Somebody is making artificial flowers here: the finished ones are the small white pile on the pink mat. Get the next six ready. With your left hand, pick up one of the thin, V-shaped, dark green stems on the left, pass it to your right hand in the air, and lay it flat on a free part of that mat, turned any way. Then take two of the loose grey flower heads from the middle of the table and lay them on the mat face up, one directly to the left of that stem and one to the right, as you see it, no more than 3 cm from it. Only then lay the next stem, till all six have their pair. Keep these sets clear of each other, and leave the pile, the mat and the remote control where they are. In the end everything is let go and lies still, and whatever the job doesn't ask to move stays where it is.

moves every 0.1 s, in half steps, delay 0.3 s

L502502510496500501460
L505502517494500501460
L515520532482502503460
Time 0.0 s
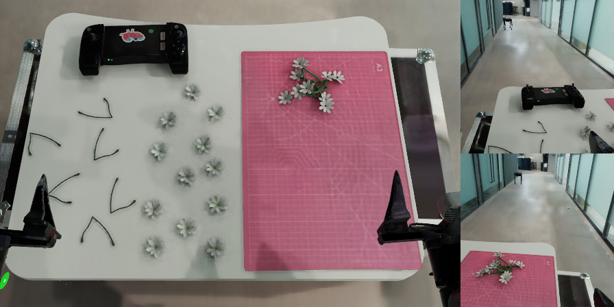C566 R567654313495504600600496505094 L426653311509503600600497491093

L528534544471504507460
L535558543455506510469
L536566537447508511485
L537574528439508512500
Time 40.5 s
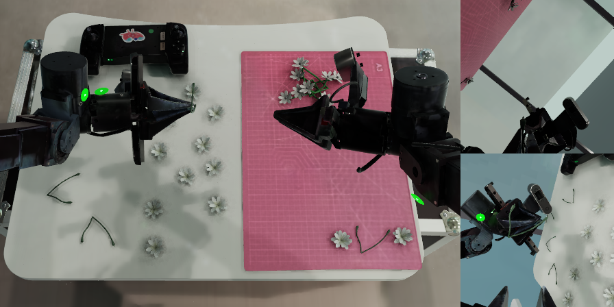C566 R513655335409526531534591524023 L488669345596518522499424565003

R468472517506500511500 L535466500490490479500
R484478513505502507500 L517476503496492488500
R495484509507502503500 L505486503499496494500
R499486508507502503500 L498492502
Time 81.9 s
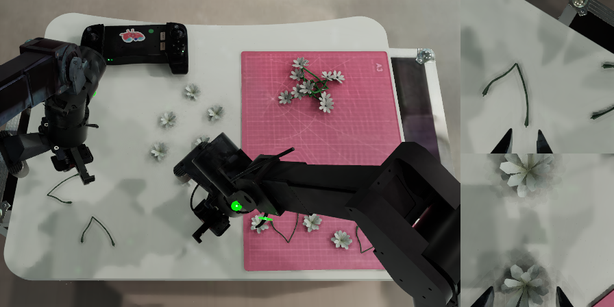C566 R495711319477595521567500574042 L428701333471594483451501587017

R502502498500500500495
R502502498500500500492
R502502498498500500492
R500500498498500500492
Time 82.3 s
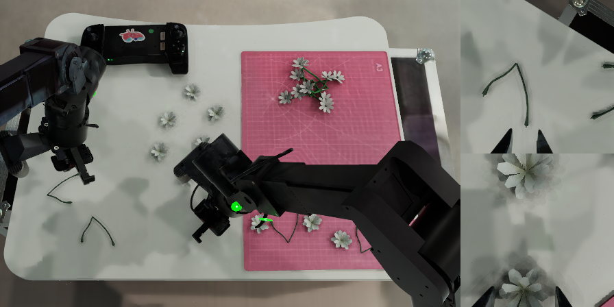C566 R495711319477595521568500574038 L428701333471594483451501587017

R502500498498500498492
R502502498498500498492
R502502498500500500492
R500500498500500500492
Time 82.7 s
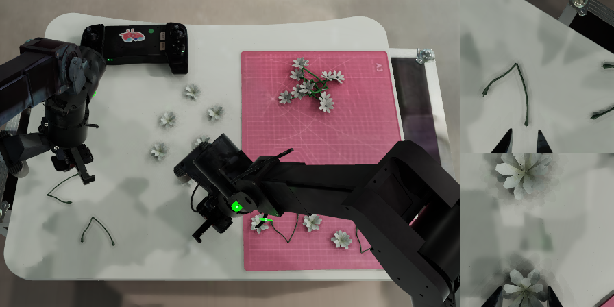C566 R496711319477595521568500574027 L428701333471594483451501587017

R500500500500500500492
R500502500500500500495
R500500500500500500495
R500500500500500500506
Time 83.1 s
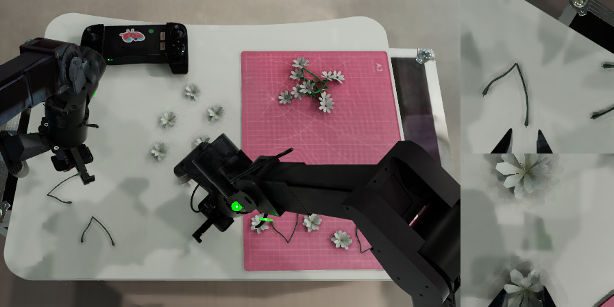C566 R496711319477595521568500574022 L428701333471594483451501587017

hold
hold
hold
R510480500
